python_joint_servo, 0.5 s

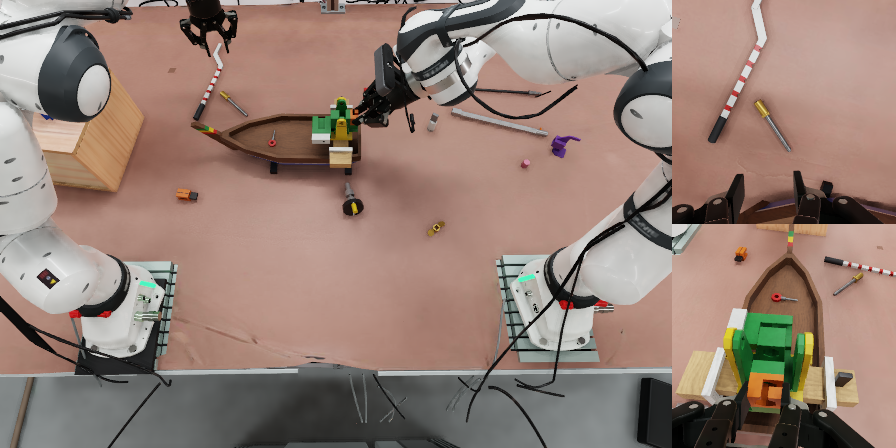R joints 44 12 -2 -129 82 148 -119, 412 -57 170, 1 71 -71, 100 -1 0, 29. L joints -39 26 24 -96 -13 113 -27, 598 302 212, -10 1 -100, 25 -97 -3, 45. Camera -225 8 1027, 37 -1 -93, -2 -100 0
right.servo_j([0.776, 0.213, -0.038, -2.253, 1.434, 2.592, -2.070])
right.gripper.move(0.029)
left.servo_j([-0.689, 0.454, 0.419, -1.667, -0.220, 1.972, -0.474])
left.gripper.move(0.045)

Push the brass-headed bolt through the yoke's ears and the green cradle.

right.gripper.move(0.000)
left.servo_j([-0.596, 0.596, 0.410, -1.632, -0.392, 2.029, -0.597])
